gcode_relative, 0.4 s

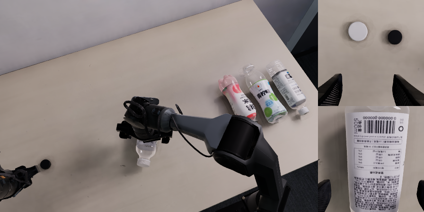R 310 -60 61, 6 -7 -100, -50 -87 4, 98. L 290 321 132, 29 2 -96, 14 -99 2, 54. Camera 1 18 945, 40 -16 -90, -36 -93 0

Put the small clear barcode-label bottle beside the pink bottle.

T1 G91 G1 X0.7 Y-1.8 Z-17.6 A0.0 B0.0 C0.0 S98.9
T2 G91 G1 X0.0 Y0.0 Z0.0 A0.0 B0.0 C0.0 S55.2
